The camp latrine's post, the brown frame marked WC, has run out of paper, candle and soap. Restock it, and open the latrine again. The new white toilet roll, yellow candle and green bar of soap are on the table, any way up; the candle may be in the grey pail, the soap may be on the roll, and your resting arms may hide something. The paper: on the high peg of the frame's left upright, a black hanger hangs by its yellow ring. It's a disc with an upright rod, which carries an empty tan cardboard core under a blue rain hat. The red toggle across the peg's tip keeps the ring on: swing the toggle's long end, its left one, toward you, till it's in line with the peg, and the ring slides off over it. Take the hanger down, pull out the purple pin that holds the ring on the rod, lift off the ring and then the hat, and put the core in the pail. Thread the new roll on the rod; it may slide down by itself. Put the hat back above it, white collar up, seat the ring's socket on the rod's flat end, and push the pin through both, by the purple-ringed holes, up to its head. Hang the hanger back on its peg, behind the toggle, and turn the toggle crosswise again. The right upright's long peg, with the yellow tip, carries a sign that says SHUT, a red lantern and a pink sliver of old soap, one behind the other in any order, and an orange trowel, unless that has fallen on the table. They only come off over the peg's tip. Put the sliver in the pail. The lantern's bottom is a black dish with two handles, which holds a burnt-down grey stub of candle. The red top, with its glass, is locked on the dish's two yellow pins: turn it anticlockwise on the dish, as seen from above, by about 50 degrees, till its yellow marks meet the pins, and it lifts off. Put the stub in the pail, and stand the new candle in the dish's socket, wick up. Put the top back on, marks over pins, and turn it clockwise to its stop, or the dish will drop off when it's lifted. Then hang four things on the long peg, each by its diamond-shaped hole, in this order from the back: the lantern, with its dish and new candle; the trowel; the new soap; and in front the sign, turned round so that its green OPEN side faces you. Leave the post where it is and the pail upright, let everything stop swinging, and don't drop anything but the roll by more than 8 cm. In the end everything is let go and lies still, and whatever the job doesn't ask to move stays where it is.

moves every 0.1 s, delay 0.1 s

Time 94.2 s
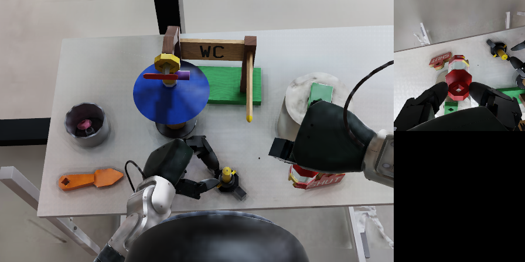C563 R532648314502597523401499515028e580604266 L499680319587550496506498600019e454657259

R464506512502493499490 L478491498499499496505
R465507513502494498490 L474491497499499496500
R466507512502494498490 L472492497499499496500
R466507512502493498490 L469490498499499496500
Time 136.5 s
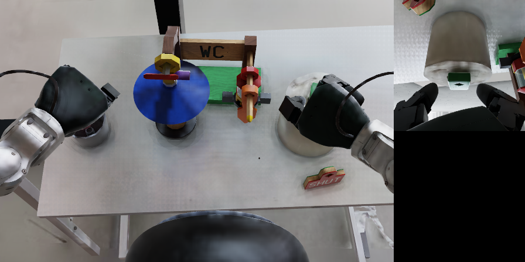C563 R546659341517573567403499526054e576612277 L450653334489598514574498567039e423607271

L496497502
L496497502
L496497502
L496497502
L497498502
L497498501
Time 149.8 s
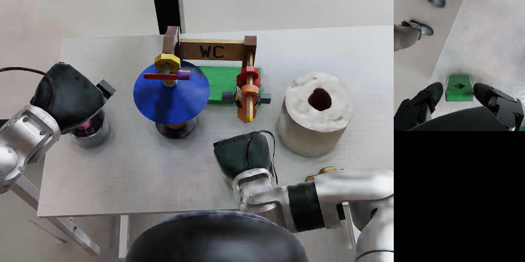C563 R512684320500600500456500590039e550631292 L449652334489598515573498569039e423607270

R500500500500500500469
R500500500500500500469
R500500500500500500469
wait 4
R500491500
R499482500
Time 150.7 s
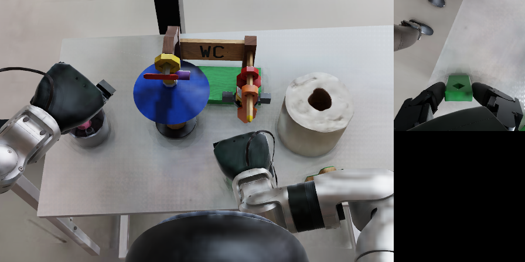C563 R512684320500600500456500590035e550631292 L449652334489598515573498569039e423607270

R501477498500496501490
R505478495500492502490
R509480492501486502490
R510483489501481501490
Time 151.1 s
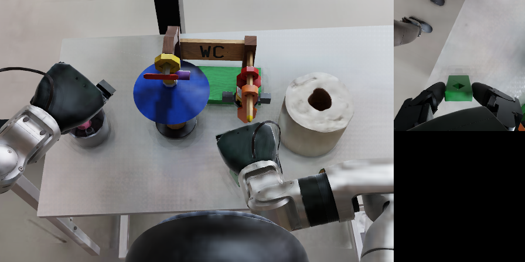C563 R514676320499600502451498587035e554625293 L449652334489598515573498569039e423607270

R510486491501478501490
R508490491500476501490
R506492495499476501490
R505493498498476501490
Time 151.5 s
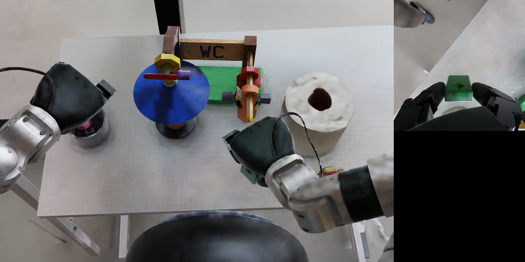C563 R518670319498600505431495573035e562614291 L449652334489598515573498569039e423607270

R504492503497477500490
R505490507497477499490
R503485510498478498490
R502481512498478498490
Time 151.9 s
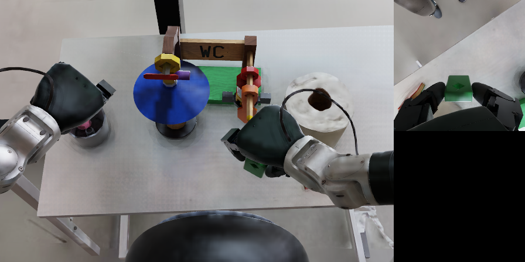C563 R519666321497600502414496550035e566605288 L449652334489598515573498569039e423607270

R498479511498479498490
R495478510498479499490
R491481509499480499490
R487483510499479500490
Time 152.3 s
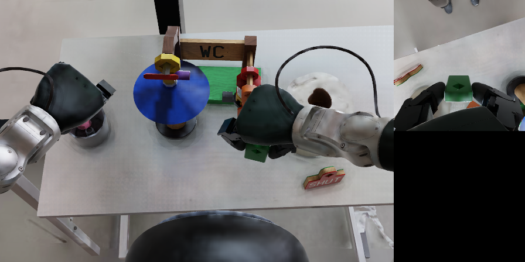C563 R518660324499600500403499525035e565600289 L449652334489598515573498569039e423607270

R491488511500486500490
R496491512500492501490
R498492513501497502490
R497493512501498502490
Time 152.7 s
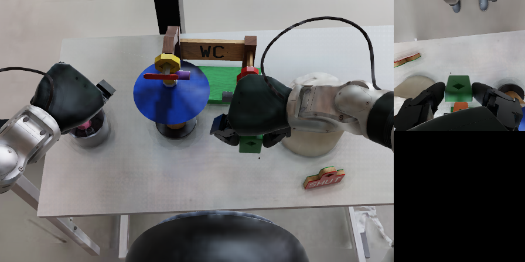C563 R516658326502600499400502507035e561600292 L449652334489598515573498569039e423607270

R498494508
R498494505
R498494504501502503490
R498494504501502503490
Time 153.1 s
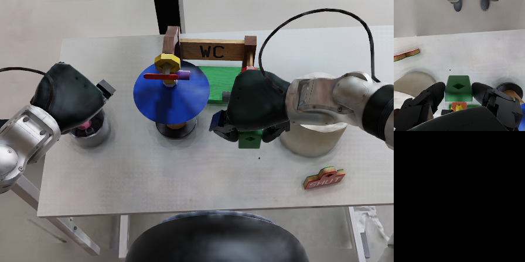C563 R516657328502600499400502505035e560600292 L449652334489598515573498569039e423607270

R498494504501502503490
R499496504
R499497503
R500498502
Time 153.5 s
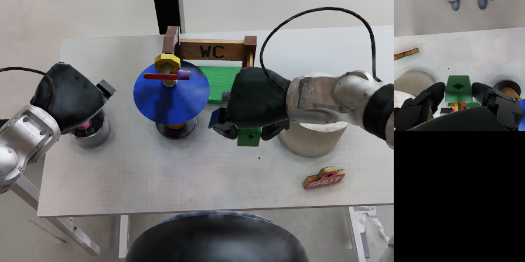C563 R515656329500600500400500506035e560600292 L449652334489598515573498569039e423607270

hold
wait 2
R500500502
R500501504502499501490
R500501507
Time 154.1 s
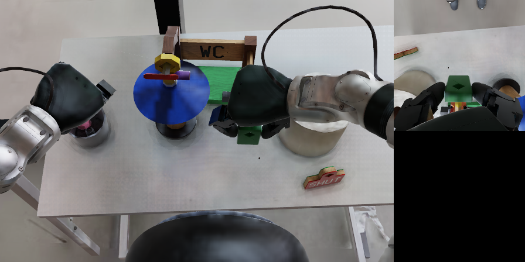C563 R515656329499600500400499507035e560600292 L449652334489598515573498569039e423607270

R500502507
R501503508
R501502509
R501501515
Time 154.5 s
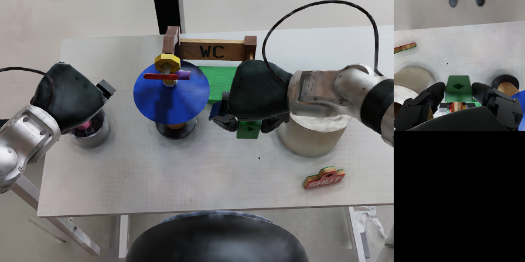C563 R515656332498600501400498506035e558601294 L449652334489598515573498569039e423607270

R501500518
R501499515
R502499512
R501499511
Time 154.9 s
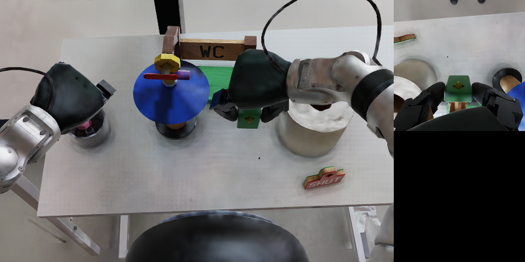C563 R516657337499600501400499506035e554604296 L449652334489598515573498569039e423607270

R500499511
R501499510
R501499510
R501499507
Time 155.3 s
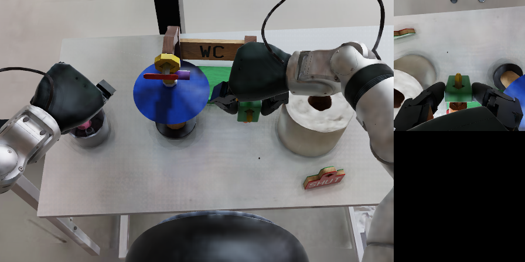C563 R516657340499600501400499506035e551606297 L449652334489598515573498569039e423607270

R501500507
R500502506
R501502506
R502501504
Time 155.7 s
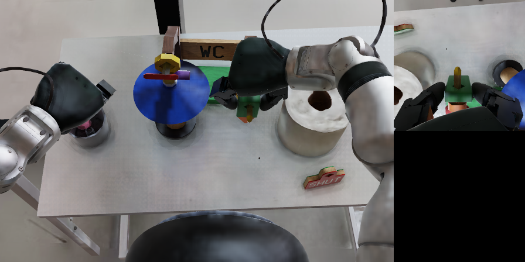C563 R516657342498600501400498506035e547608298 L449652334489598515573498569039e423607270

hold
Re503499499
Re504498499
Re503498499
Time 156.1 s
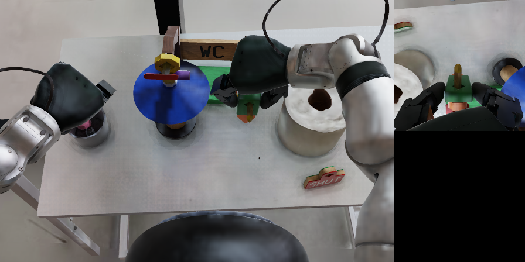C563 R516657343497600502400497506035e546610299 L449652334489598515573498569039e423607270

Re503497499
Re504497499
Re504497499
Re504497499
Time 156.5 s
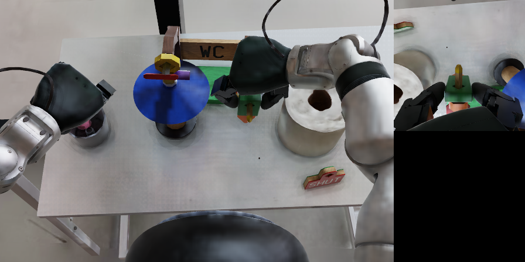C563 R516657343498600501400498506035e546610299 L449652334489598515573498569039e423607270

Re504497499
Re504497499
Re504497499
R500500499501500500524e504497499
R500501499501500500524e504497499
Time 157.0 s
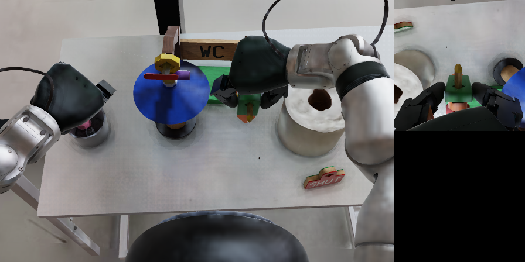C563 R516657343498600502400498506035e546610299 L449652334489598515573498569039e423607270

R499501499500500500520
R500500501500501500513
R501498501500501500509
R501500500500500500507
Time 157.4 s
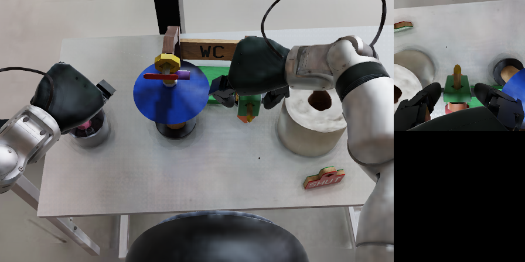C563 R516657343498600502400498506047e546609299 L449652334489598515573498569039e423607270

R500491501500500500506
R499483502500500500505
R500475501498504501505
R503472502497508503505
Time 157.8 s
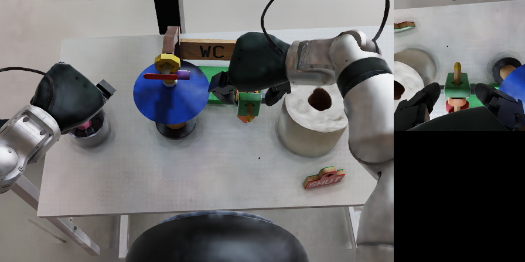C563 R516654343499600502400499506049e547607298 L449652334489598515573498569039e423607270

R511476502495514505505
R516483502494517506505
R525492501494521505505
R528499500494521505505
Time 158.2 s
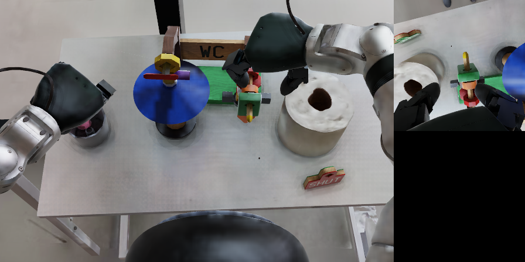C563 R523646344495600497403496525049e554603296 L449652334489598515573498569039e423607270

R530506498494521504506
R531512497493521504506
R533515496493521503506e522507486
R532514497493521503505e519509486
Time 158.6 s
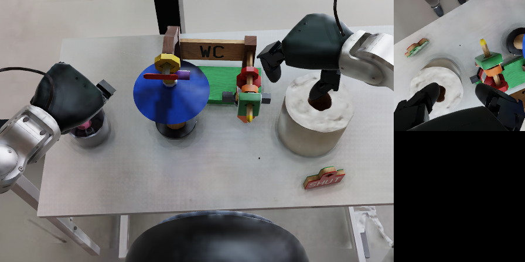C563 R535648344489599493414494550051e563602291 L449652334489598515573498569039e423607270

R532510499494521503505
R531507500495521504505
R532509498495522504505
R529511497495521504505
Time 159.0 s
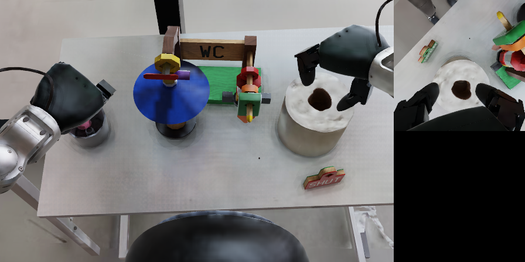C563 R548652343484598489430496572051e568604286 L449652334489598515573498569039e423607270

R518509497496514502505
R511513497496512502500
R507516496496511502500
R507518496496511502500
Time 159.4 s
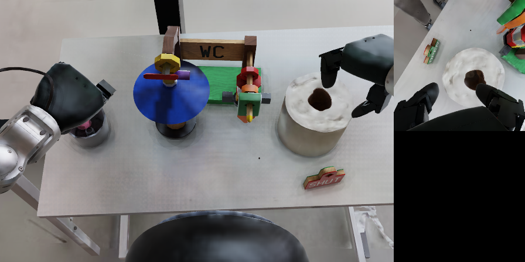C563 R554656342479597488445498584052e571605284 L449652334489598515573498569039e423607270

R504511498498506501500
R501509499
R498510498
R498511498
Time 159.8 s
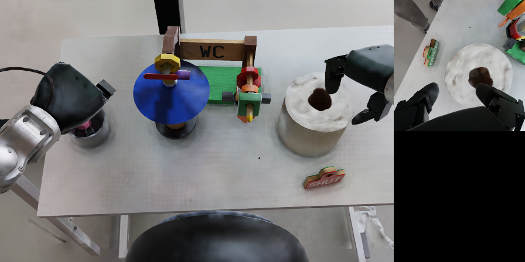C563 R555659342477596488452499588052e571606284 L449652334489598515573498569039e423607270

R498511498
R498511498
R498510498
R499508498
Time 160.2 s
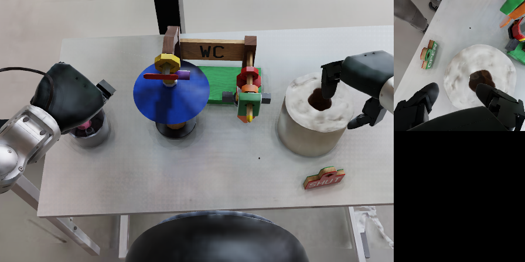C563 R554663341476596488452499588052e571608284 L449652334489598515573498569039e423607270

R499506498
R499505498
R499504498
R499503498
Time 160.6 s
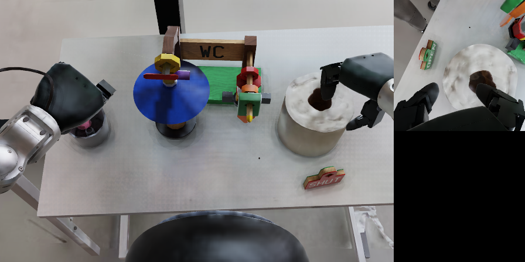C563 R555663341476596488452499588052e570608284 L449652334489598515573498569039e423607270

R499503498
R500503498
R499502499
hold
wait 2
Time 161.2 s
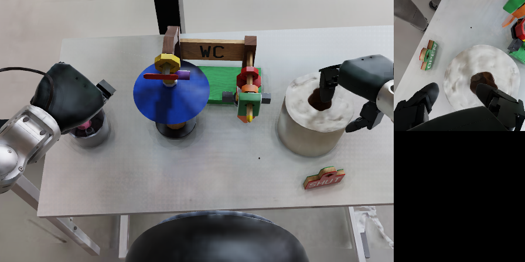C563 R554664341476596488452499588052e570608284 L449652334489598515573498569039e423607270

hold
R499505498
R499509497
R498510496
R498509498
